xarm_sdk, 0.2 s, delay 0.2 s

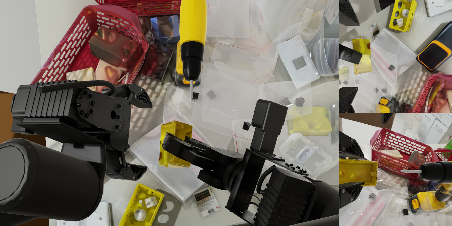R 301 34 155, 55 51 -66, -9 -75 -65, 44. L 304 94 208, 2 -40 -92, 98 -19 10, 102. Camera 147 73 846, 30 -4 -95, -12 -99 0
right.set_servo_cartesian([301.5, 33.7, 155.1, -135.3, -21.8, -26.8])
right.set_gripper_position(348)
left.set_servo_cartesian([304.5, 94.3, 207.8, 173.7, 22.7, 76.5])
left.set_gripper_position(804)

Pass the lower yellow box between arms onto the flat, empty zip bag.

right.set_servo_cartesian([280.8, -53.7, 126.8, -155.3, -34.5, -11.1])
right.set_gripper_position(222)
left.set_servo_cartesian([325.0, 174.5, 211.5, 161.3, 15.1, 58.2])
left.set_gripper_position(802)
